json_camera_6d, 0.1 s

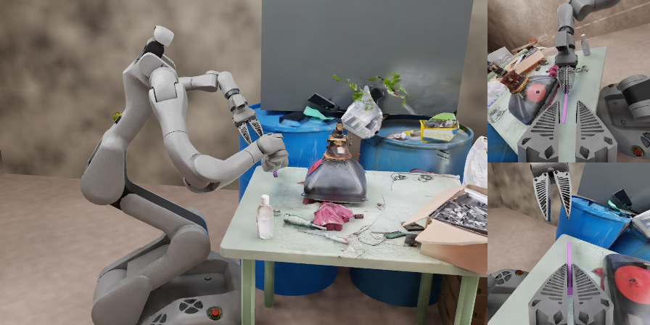R 122 26 2055, 3 24 97, 96 -27 3, 9. L 57 -84 2112, 41 83 -38, -91 42 -7, 42. Base. Camera 827, 0 -94 -34
{"right": {"position": [0.122, 0.026, 2.055], "rotation": [-0.268, -0.933, 0.241, 0.963, -0.268, 0.034], "gripper": 0.009}, "left": {"position": [0.057, -0.084, 2.112], "rotation": [-0.100, -0.371, -0.923, -0.907, 0.416, -0.069], "gripper": 0.042}, "base": [0.000, 0.000, 0.000]}

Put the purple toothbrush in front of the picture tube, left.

{"right": {"position": [0.149, 0.037, 2.105], "rotation": [-0.099, -0.953, 0.287, 0.993, -0.113, -0.031], "gripper": 0.000}, "left": {"position": [0.057, -0.084, 2.111], "rotation": [-0.101, -0.377, -0.921, -0.907, 0.415, -0.070], "gripper": 0.044}, "base": [0.000, 0.000, 0.000]}
